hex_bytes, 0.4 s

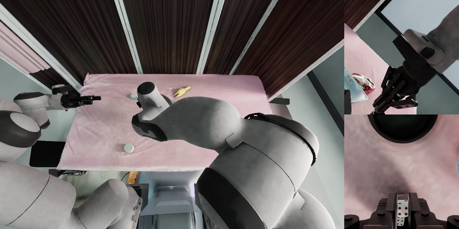R -101 759 313, 0 100 0, 78 0 63, 9. L -404 614 368, 100 -1 5, 3 -71 -70, 85. Camera 877, 0 91 42, 100 0 0

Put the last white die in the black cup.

6F0801868800800800FE8800800800800800800017
